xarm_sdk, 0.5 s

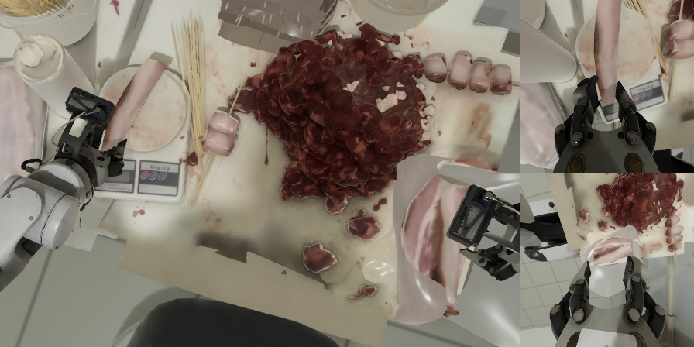R 370 -262 255, 9 49 -87, 98 -18 0, 61. L 372 308 63, 62 -6 -78, -10 -99 -1, 28. Camera 204 -4 1222, 16 5 -99, 29 -96 0
right.set_servo_cartesian([370.2, -261.7, 254.8, -179.8, -29.9, 79.5])
right.set_gripper_position(433)
left.set_servo_cartesian([372.0, 307.6, 63.3, -179.6, -38.4, -6.1])
left.set_gripper_position(197)

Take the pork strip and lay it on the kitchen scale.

right.set_servo_cartesian([370.1, -261.9, 254.9, -179.8, -29.9, 79.5])
right.set_gripper_position(438)
left.set_servo_cartesian([367.0, 299.0, 61.5, -179.6, -38.3, -6.0])
left.set_gripper_position(0)
